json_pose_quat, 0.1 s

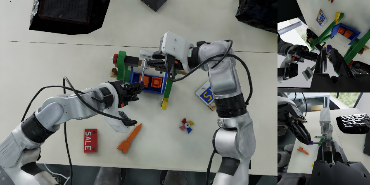R 380 14 220, 7 87 -49, 100 -8 0, 10. L 311 35 196, 45 -64 -62, 5 72 -70, 11. Camera 145 19 834, 24 2 -97, 10 -100 0
{"right": {"position": [0.380, 0.014, 0.220], "rotation": [0.342, -0.637, -0.584, -0.369], "gripper": 0.010}, "left": {"position": [0.311, 0.035, 0.196], "rotation": [0.225, -0.066, 0.899, -0.370], "gripper": 0.011}}

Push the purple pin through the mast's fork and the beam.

{"right": {"position": [0.380, 0.012, 0.216], "rotation": [0.340, -0.643, -0.582, -0.363], "gripper": 0.000}, "left": {"position": [0.311, 0.033, 0.198], "rotation": [0.225, -0.064, 0.897, -0.375], "gripper": 0.000}}
